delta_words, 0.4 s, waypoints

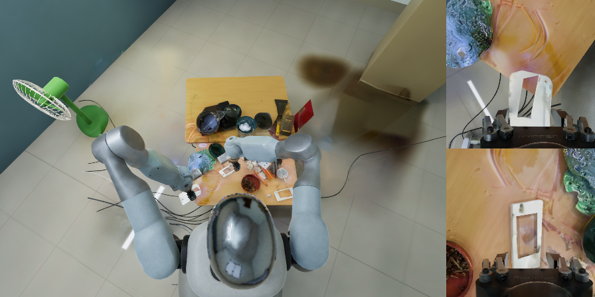R 54 1336 462, 1 100 1, -54 0 84, 59. L -181 1265 286, 0 100 0, 56 0 -83, 66. Camera 1358, 0 92 40, 100 0 0

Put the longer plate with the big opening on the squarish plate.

R up 8 away 1 cw 2 open 4 L up 1 away 2 tipaway 0 close 13
